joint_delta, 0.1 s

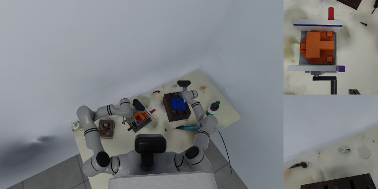R joints 54 84 -107 -47 -127 -57 194, 592 -314 147, 57 -1 -82, -1 -100 0, 61. L joints -77 -78 119 101 92 97 151, 290 67 222, 7 -12 -99, -81 -58 1, 4. Camera -146 48 1287, 54 -4 -84, -4 -100 2

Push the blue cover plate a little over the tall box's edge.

R498507501516501513490501 L501500503500502497502499
